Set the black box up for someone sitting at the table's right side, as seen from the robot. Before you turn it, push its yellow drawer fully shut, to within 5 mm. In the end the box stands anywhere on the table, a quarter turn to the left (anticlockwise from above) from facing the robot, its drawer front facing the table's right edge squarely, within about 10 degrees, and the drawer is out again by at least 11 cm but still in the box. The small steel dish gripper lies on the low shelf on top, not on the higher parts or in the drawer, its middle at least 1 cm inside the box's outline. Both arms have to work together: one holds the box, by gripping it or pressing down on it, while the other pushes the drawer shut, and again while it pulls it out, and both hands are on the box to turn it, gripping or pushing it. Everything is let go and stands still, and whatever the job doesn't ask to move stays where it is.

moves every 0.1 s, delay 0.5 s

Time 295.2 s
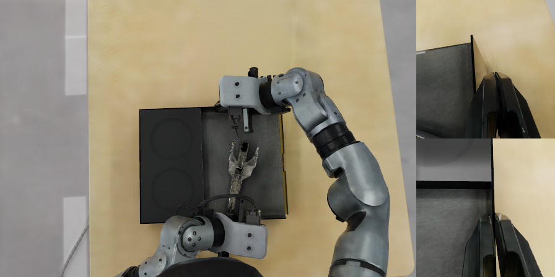C579 R504703299427568499497499600002e554659257 L526704243577564504491517402000e461691214

R500500500500500500514 L500500500500500500500
R500500500500500500500 L500500500500500500500
R491499504 L504504499
R506498506 L497502498
R504498505
R504498506
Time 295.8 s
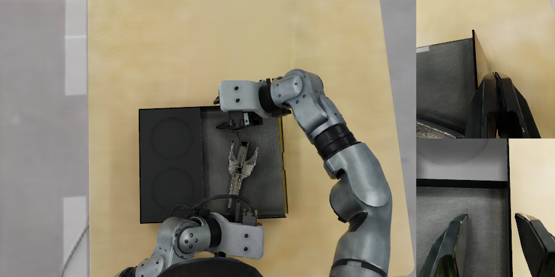C579 R507703295428569493493503600044e554659256 L523703244576565506491520402000e460690214

R509482512 L487485495500508500500
R513466519 L475470491500516500500
R515468515 L478472493499514499500
R512478507502500503500 L487484495498508499500
R513488501502500504500 L492496499498503499500e489494504
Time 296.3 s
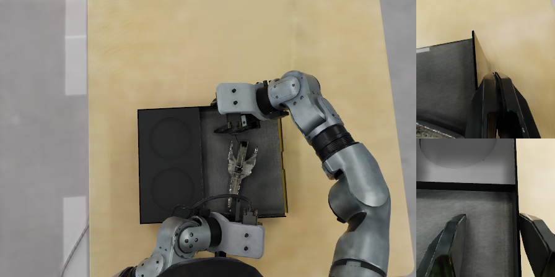C579 R503703294427567491491503600045e554658257 L524704244576565507493520402000e459690215

R508488500502499504500 L494498500e489494505
R507488500503499504500 L495498500
R508488500503499504500 L496497500
R511489499503500504500 L493498502499500500500
R508488500503500504500 L494499501
